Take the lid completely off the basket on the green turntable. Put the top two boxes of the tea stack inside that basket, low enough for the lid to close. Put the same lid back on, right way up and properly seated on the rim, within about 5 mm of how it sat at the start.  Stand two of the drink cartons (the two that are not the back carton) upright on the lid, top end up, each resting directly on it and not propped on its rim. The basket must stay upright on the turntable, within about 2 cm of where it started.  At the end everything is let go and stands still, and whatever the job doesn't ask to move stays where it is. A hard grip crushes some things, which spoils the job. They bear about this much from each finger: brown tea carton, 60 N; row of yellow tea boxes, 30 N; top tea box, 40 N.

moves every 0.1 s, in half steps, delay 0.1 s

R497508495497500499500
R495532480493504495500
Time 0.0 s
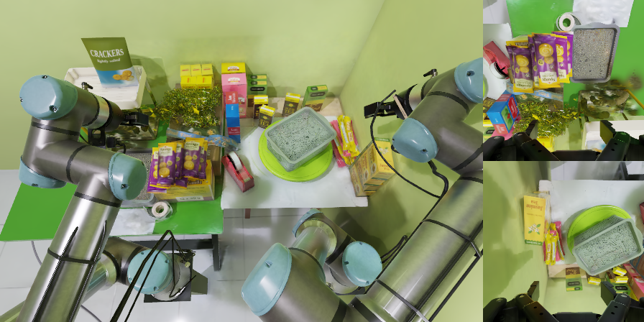C562 R600651367499588547400500498087 L418652361500588548400501499087

R490566458485506488500
R486602433477510480500
R485632407470514472500
R488654387466518463500
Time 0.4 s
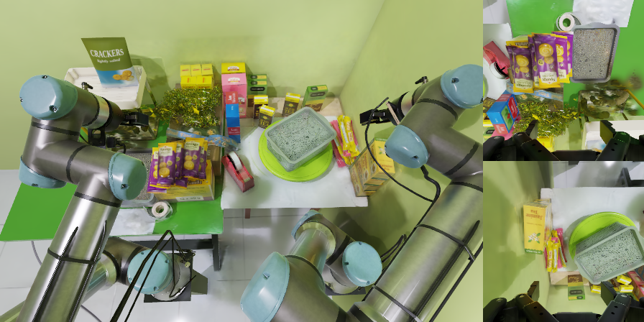C562 R599659362505591541400505501087 L418652361500588548400501499087

R496662372467520456500
R505660368470522450500
R515646369476522447500
R521626382481520449500
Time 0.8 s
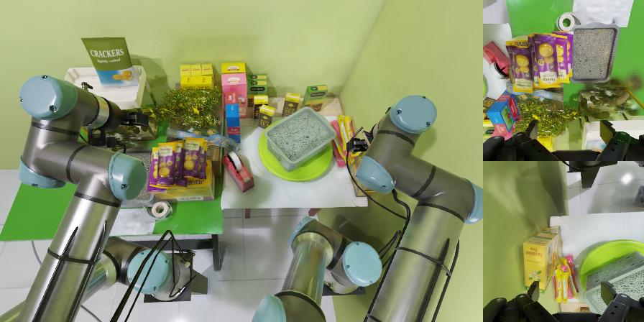C562 R598676349522593528402521506087 L418652361500588548400501499087

R521602400487516455500
R519574426492512466500
R514546453495508478500
R509526473497504486500
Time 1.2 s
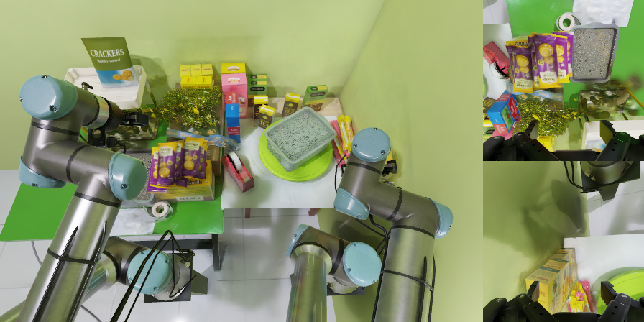C562 R601690335542589519409541512087 L418652361500588548400501499087

R504512487498502492500
R501506493
hold
hold
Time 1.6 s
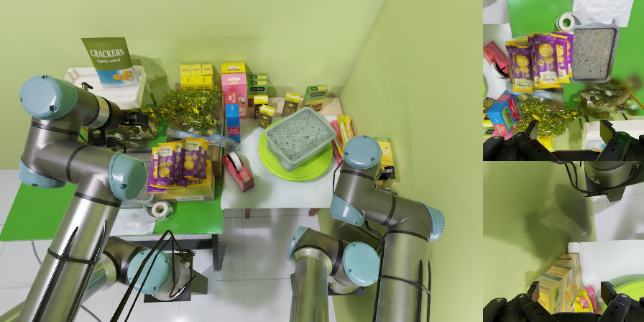C562 R601692334545587518411544512087 L418652361500588548400501499087

hold
hold
hold
hold
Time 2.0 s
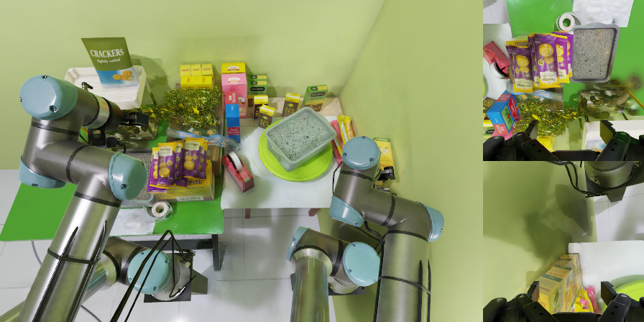C562 R601692333546587518411544512087 L418652361500588548400501499087

R506510504501500502460
R512520505501500502460
R512522505501500502460
R514528506
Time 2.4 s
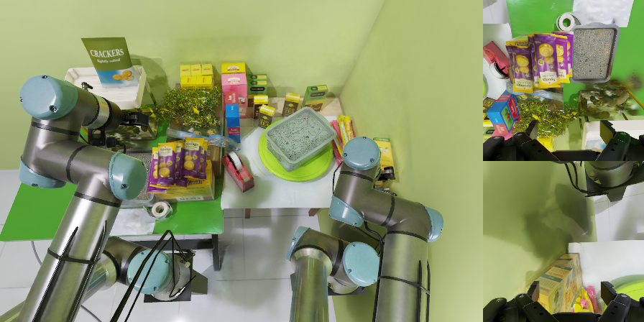C562 R602693334545587518411544512082 L418652361500588548400501499087

R517532507500500500460
R514526506500500500460
R517530507500500500460
R517534507500500500460
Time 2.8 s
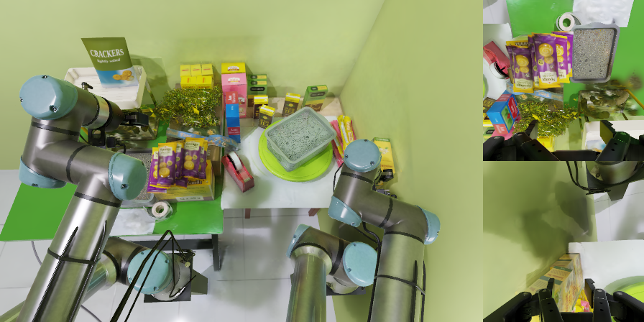C562 R604696335545587518411544512045 L418652361500588548400501499087

R514530506500500500460
R517532507500500500464
R517536507500500500478
R514530506500500500489
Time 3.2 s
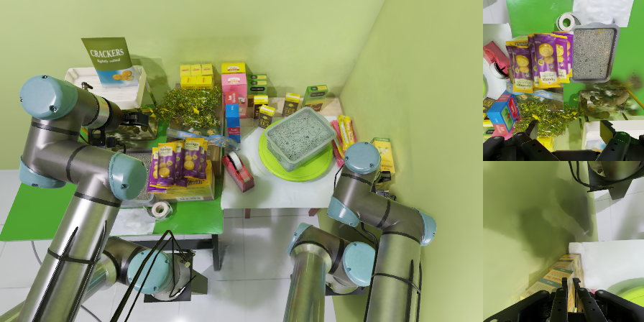C562 R606700335546587519411544512006 L418652361500588548400501499087

R517532507500500500493
R517534507
R520538508
R521542507
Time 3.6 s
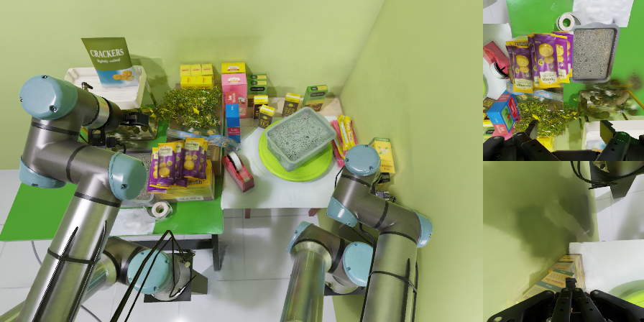C562 R608704336546587519411544512000 L418652361500588548400501499087

R522544509
R522544509
R522544509
R522544509
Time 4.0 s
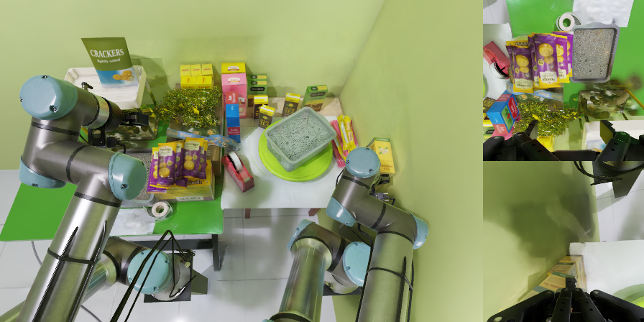C562 R610709337546587519411544512000 L418652361500588548400501499087

R524546508
R524546508
R516536519
R510524529
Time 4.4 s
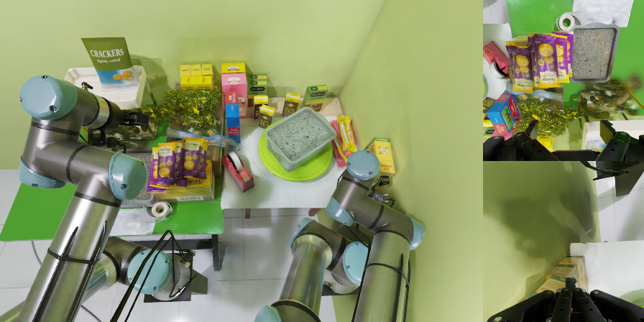C562 R613714338546587519411544512000 L418652361500588548400501499087

R498514537
R489508541
R484502544
R480500546
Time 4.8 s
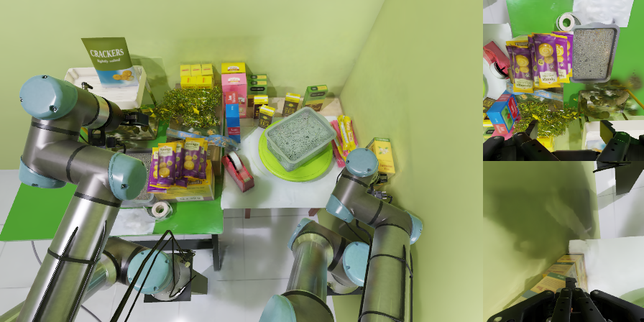C562 R613716343546587519411544512000 L418652361500588548400501499087

R478500545
R480500544
R482488531
R485476519
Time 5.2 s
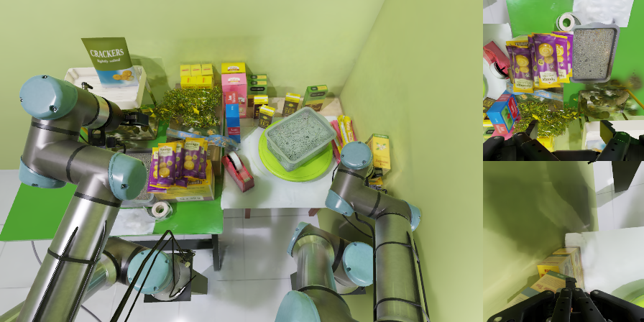C562 R610716348546587519411544512000 L418652361500588548400501499087

R487466509
R487458500
R487454497
R489456496
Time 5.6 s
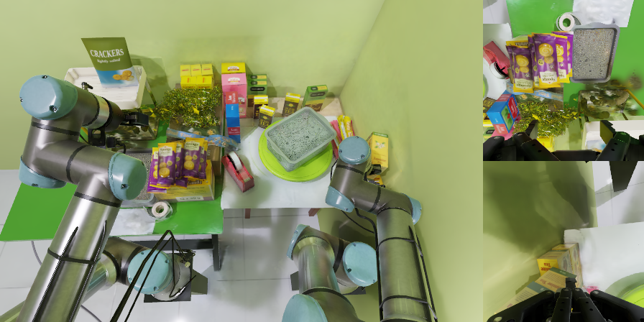C562 R608712349546587519411544512000 L418652361500588548400501499087

R490454494
R490454494
R490452494
R490452494
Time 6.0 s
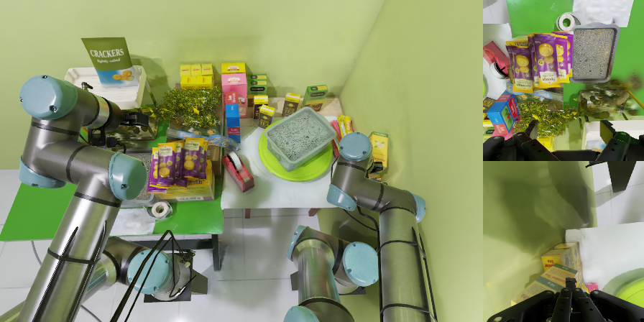C562 R607707348546587519411544512000 L418652361500588548400501499087

R488450495
R490454494
R490454494
R490454494
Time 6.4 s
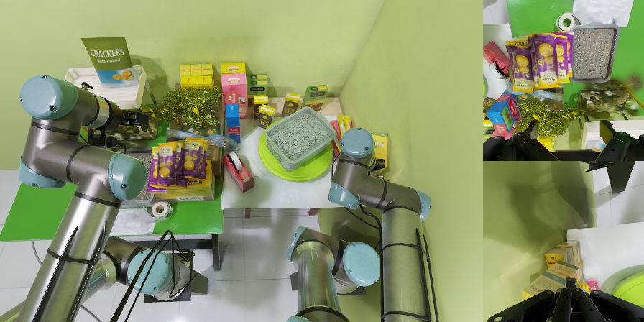C562 R606701347546587519411544512000 L418652361500588548400501499087

R490452494
R488452495
R488450495
R490454494
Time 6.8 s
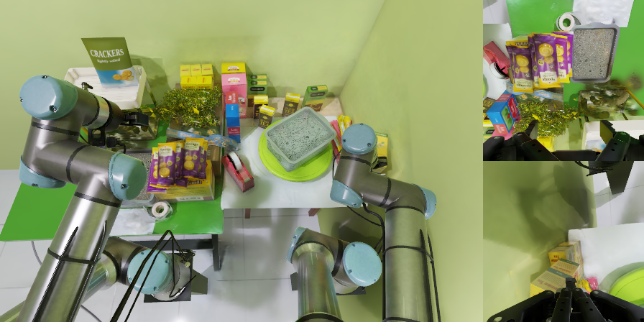C562 R605696346546587519411544512000 L418652361500588548400501499087

R501462502498504505540
R512470510498506510540
R520476517498508514540
R523482520497510517540
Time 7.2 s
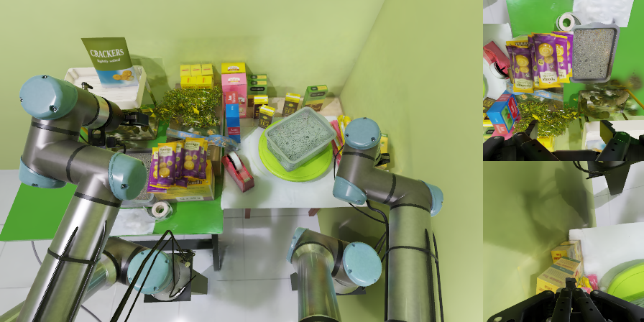C562 R605691347544588518410542513006 L418652361500588548400501499087

R526484521497510517540
R525486519497510517540
R521490516498508514539
R519490515500508513533
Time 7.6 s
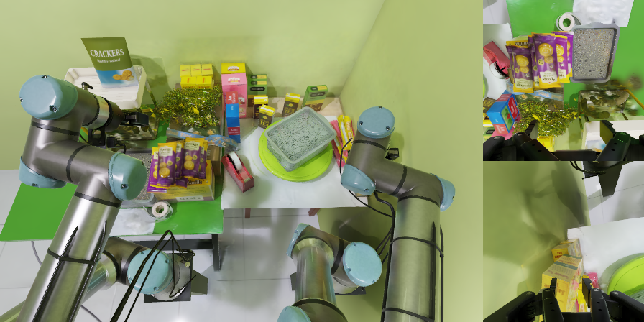C562 R608689349538591515408536517042 L418652361500588548400501499087

R519492515499506512531
R516492514499506512522
R516492514498506510509
R515494512498506510500
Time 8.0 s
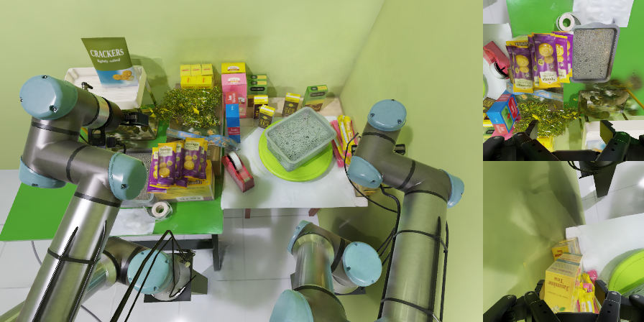C562 R610688351535593514407532519073 L418652361500588548400501499087

R514494511498504510500
R512494510499504507500
R511496508499504507500
R511496508499504507500
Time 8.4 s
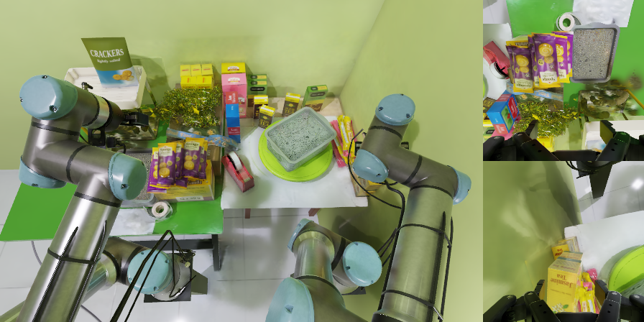C562 R611687352532594513406529521074 L418652361500588548400501499087

R508496507498504505500
R508496507498502505500
R507496505
R507496505500502504500
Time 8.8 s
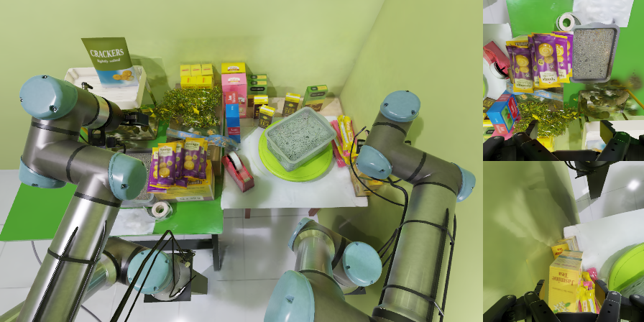C562 R612687353530595512406527522074 L418652361500588548400501499087

R507498505
R507498505500502504500
R507498505
R507498505500502504500
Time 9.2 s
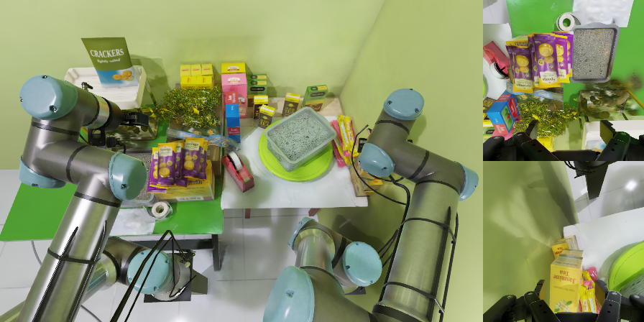C562 R613687353529595512406525523074 L418652361500588548400501499087

R507496505500504504500
R507496505500504504500
R507496505498504505500
R506498504
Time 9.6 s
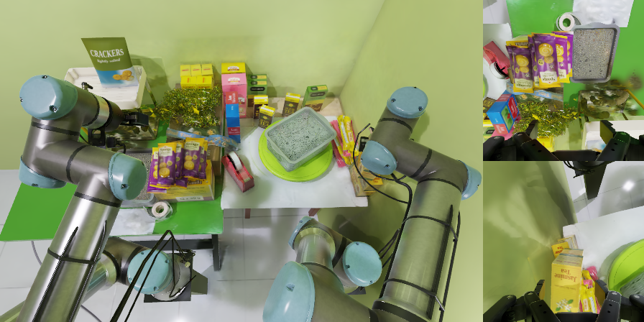C562 R613686354527595512406524524074 L418652361500588548400501499087

R504498504
hold
hold
hold
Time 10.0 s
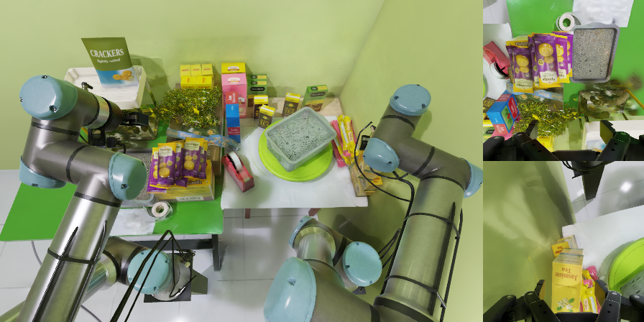C562 R614686354526596511406523524074 L418652361500588548400501499087

hold
L504502504
L521504516496498496500
L547510535492494493500
L579518559487488487500
L614528579482484482500
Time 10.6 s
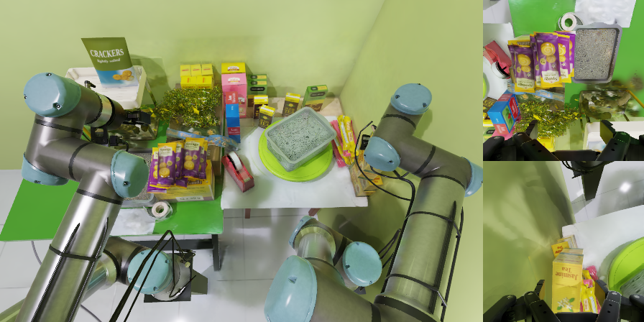C562 R614686355526596511406523524074 L421653363501589546400503497087

L651542596476478479500
L685556606470474477500
L719572611467470479500
L677560586474476484500
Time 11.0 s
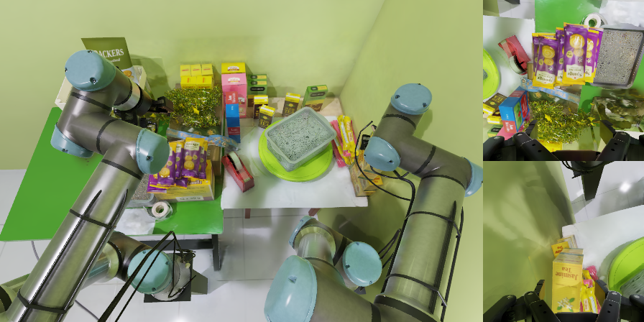C562 R614686355526596511406523524074 L440659375505593537401511487087

L697574580470474486500
L717588572470470488500
L750608565463466489500
L703590548471472492500
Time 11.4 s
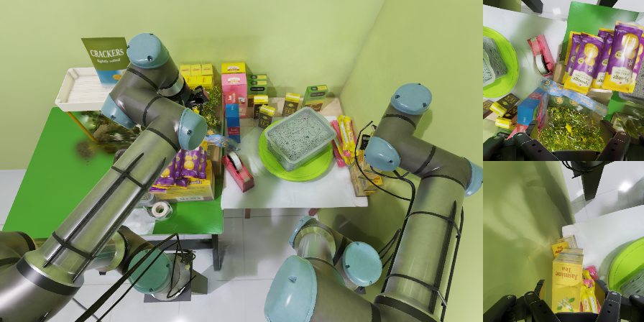C562 R614686355526596511406523524074 L464668385507596526404514474087

L717604535470470495500
L725614521470468499500
L678592511478474500500
L691604501477472503500
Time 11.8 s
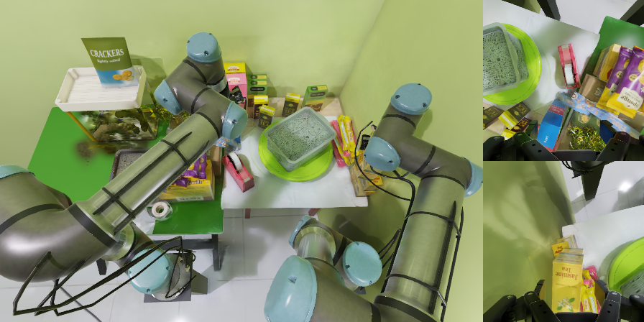C562 R614686355526596511406523524074 L490681389506599514409512461087

L690612492478472505500
L694620481477472507500
L684618475479472508500
L658604472482476509500
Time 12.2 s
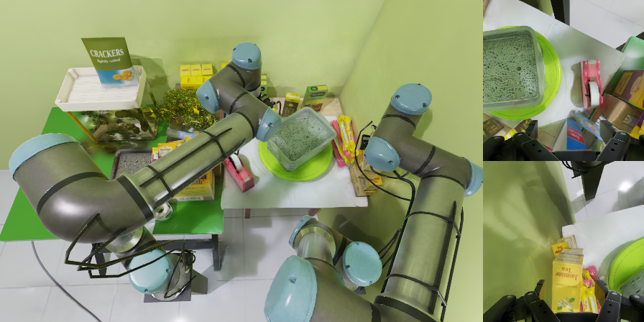C562 R614686355526596511406523524074 L512694388503600505414505450087

L619580474487482506500
L578554481491488504500
L546532488495494503500
L524516495
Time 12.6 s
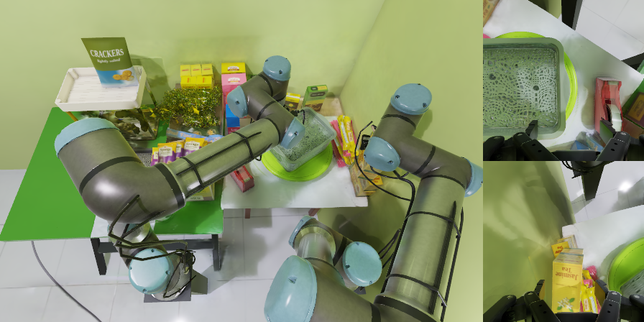C562 R614686355526596511406523524074 L526703385500600500418500443087

L513508498
L506504499
L504502500
hold
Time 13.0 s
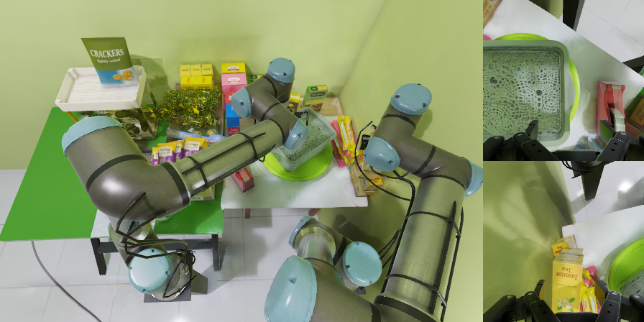C562 R614686355526596511406523524074 L527704385500600500418500443087

hold
hold
hold
hold
R500510500503502505492 L500510500500498500460
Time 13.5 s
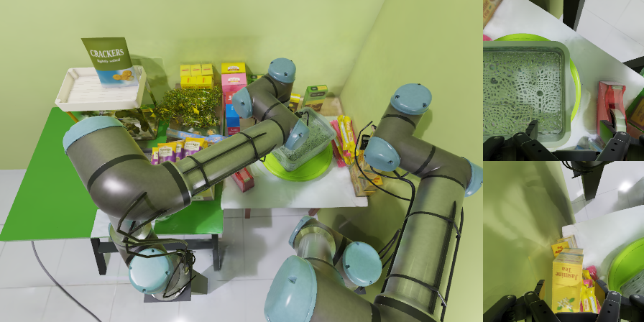C562 R614686355526596511406523524074 L527704385500600500418500443087

R503518501503504510492 L501522502500498500460
R504526503505506515492 L502534504500496500460
R504524503504506513490 L501534502
R504530504503506510495 L501532502500498500466
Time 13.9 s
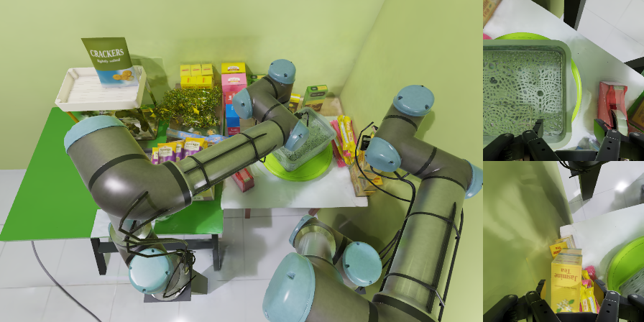C562 R614688355523597512405519526068 L528706385500600500418500442066

R507534505503504505500 L500528500500500500481
R508542507 L498528501500500500493
R510546506 L498528501500500500493
R510548506 L498528501
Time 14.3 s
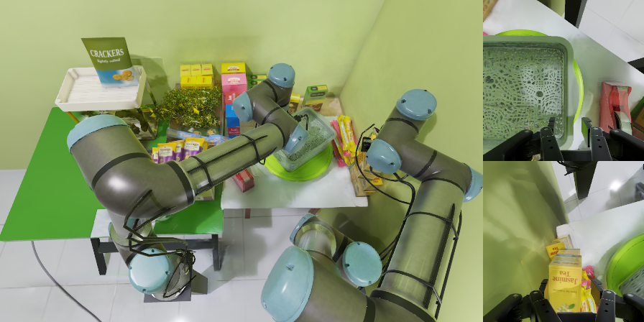C562 R615691355520597512405516528065 L528709385500600500419500442040

R510548506 L497526499
R509544504 L497524499
R506532504 L497518499
R505522502 L497512499
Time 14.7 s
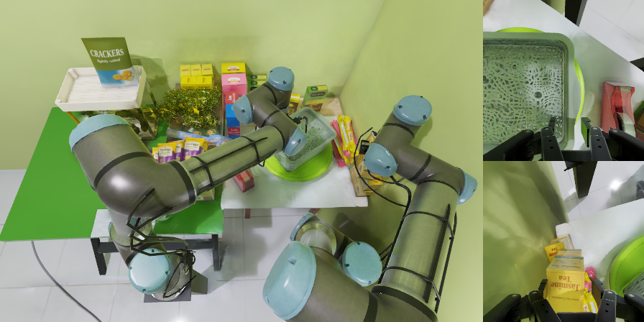C562 R616697356520597513405516528066 L528712385500600500419500442040

R503514501498500501469 L498508501500500500460
R503508501498500501469 L498506501500500500460
R503506501498500501469 L498504501500500500460
R503504501 L498504501
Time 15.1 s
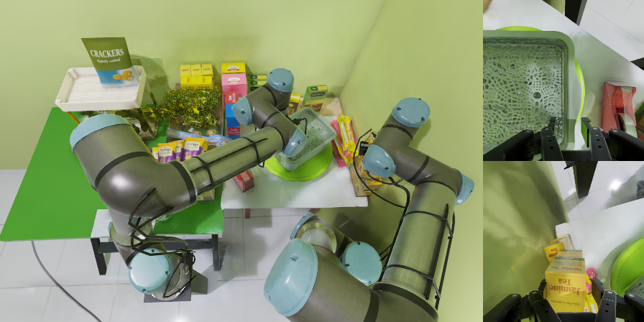C562 R616699356520597512405516528060 L528713385500600500418500442026

R503502501500500500475 L500502500500500500473
R500502500500500500489 L500502500500500500485
R499490498500500500490 L500490500500500500485
R496480497500500500490 L499476498500500500485
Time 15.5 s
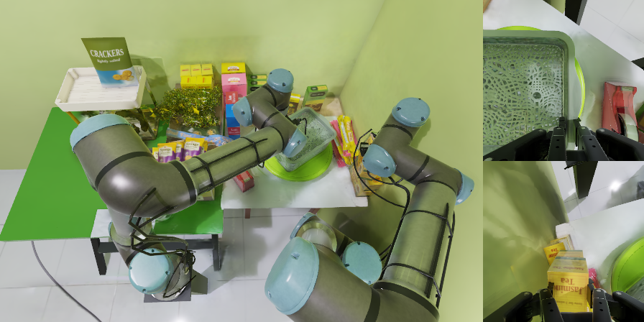C562 R616699356520597512405516528045 L528713385500600500418500442014

R494470496 L499466498
R491460496 L499454498
R490456494 L501446502
R488454495 L501442502
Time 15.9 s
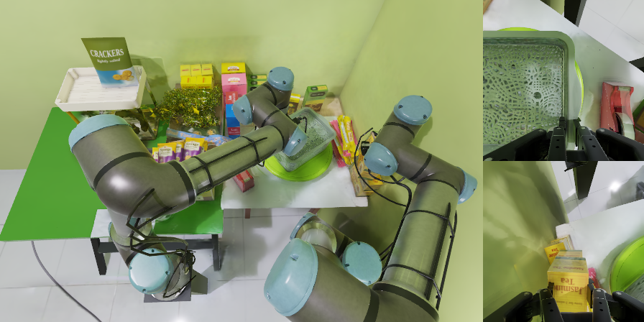C562 R616696356520597512405516528045 L527710385500600499418500442014

R488454495 L501442502
R491460496 L501448502
R494470496 L501460502
R495480498 L501472502
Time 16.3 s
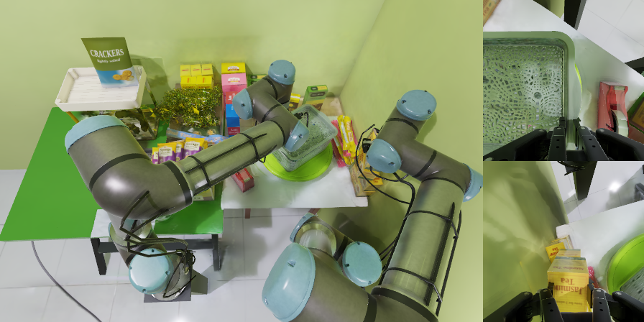C562 R615692355520597512405516528045 L527705385500600499418500442014

R496488497 L503480501
R497492499 L502486499
R497494499 L502490499
R497496499 L500494500
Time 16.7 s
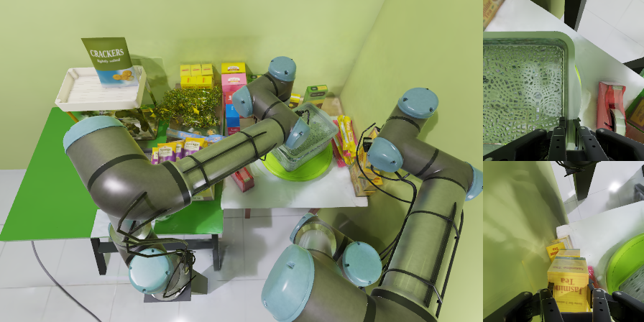C562 R615690355520597512405516528045 L528703385500600500418500442014

R497496499
hold
hold
hold
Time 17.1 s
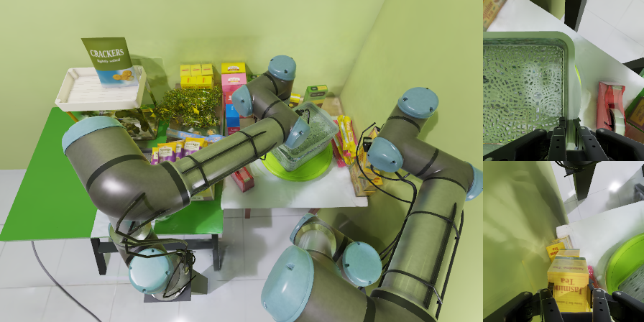C562 R614689355520597512405516528045 L528702386501600500418500442014

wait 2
L468484512
L383432534
L264366551
L279374546
L324398533
L261368515
